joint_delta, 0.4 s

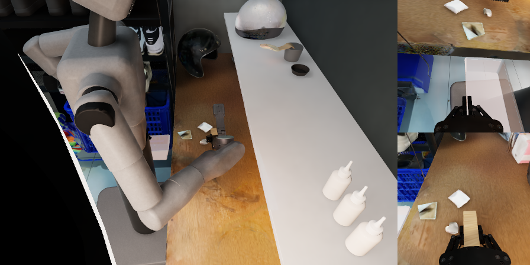R joints 22 23 -49 -88 6 20 48, 346 73 66, 4 82 -57, 100 -5 0, 28. L joints 81 6 0 -110 -8 -17 -9, 51 205 -27, 72 -18 -67, -10 -98 15, 3. Camera 160 -720 873, 10 71 -69, 99 -14 0

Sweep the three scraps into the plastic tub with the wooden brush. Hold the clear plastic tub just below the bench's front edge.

R500500500500500500500472 L487515527514504493523497
